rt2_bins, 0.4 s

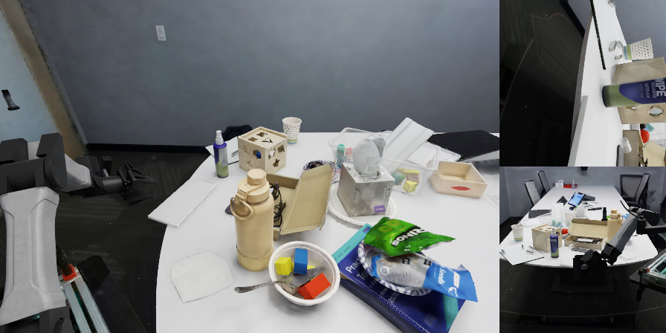R 351 402 45, 95 -5 -32, 29 -29 91, 65. Camera 112 -329 549, 59 61 -53, 70 -71 -3

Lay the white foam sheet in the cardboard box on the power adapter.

0 128 127 101 101 107 142 0
